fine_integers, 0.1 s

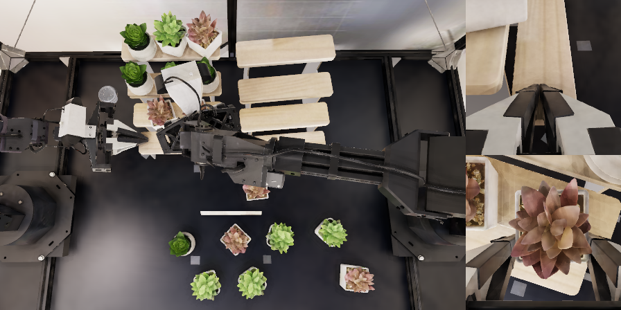R 197 69 125, 46 16 -87, 33 -94 0, 50. L 171 205 65, 3 -92 -39, -100 -3 -1, 0. Camera -4 -4 713, 21 0 -98, 0 -100 0
19720,6893,12500,-29149,-4900,-7623,5013,17135,20493,6549,15159,-14828,10163,0

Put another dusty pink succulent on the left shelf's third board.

19731,6906,12469,-29149,-4890,-7623,5820,16569,20747,5770,15354,-14849,9878,0
